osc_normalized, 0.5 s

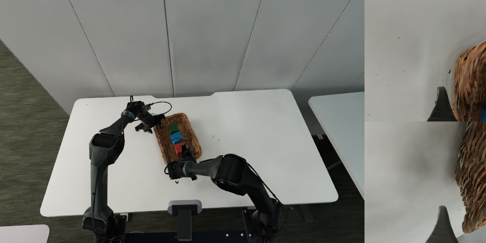R 278 -56 67, 49 -39 -78, 87 26 42, 49. L 462 141 68, 7 -24 -97, 28 -93 25, 48. Camera -91 -4 980, 54 0 -84, -4 -100 -2

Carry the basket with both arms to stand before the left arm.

[0.018, -0.002, -0.027, -0.004, 0.002, -0.004, 0.90, 0.000, -0.007, -0.030, -0.004, 0.019, 0.017, 0.91]
